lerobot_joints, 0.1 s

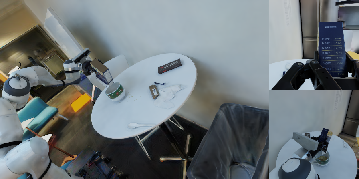R joints 62 44 -38 -81 -48 67 -62, 561 107 256, -10 -99 -2, -99 10 -2, 43. Camera 243 -757 516, 39 77 -50, 60 -63 -49
{"j1.pos": 62.3, "j2.pos": 44.2, "j3.pos": -37.9, "j4.pos": -80.6, "j5.pos": -48.4, "j6.pos": 67.2, "j7.pos": -62.2, "grip.pos": 52}

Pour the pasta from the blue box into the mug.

{"j1.pos": 60.4, "j2.pos": 31.0, "j3.pos": -37.2, "j4.pos": -91.1, "j5.pos": -42.9, "j6.pos": 77.2, "j7.pos": -60.0, "grip.pos": 4}
